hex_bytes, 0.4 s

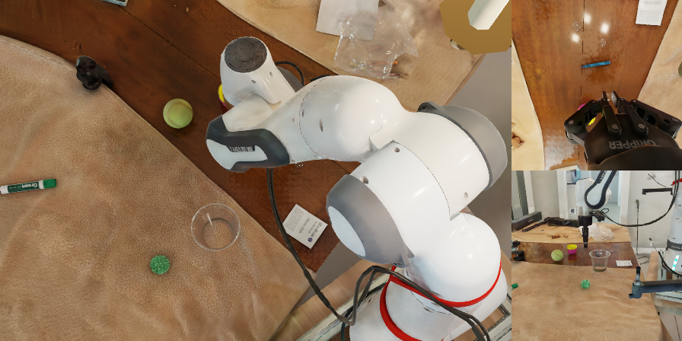R -18 1319 474, 1 100 -1, -53 -1 -85, 20. Camera 1393, 0 96 28, 100 0 0

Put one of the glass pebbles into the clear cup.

90EC145428068037FFFFF
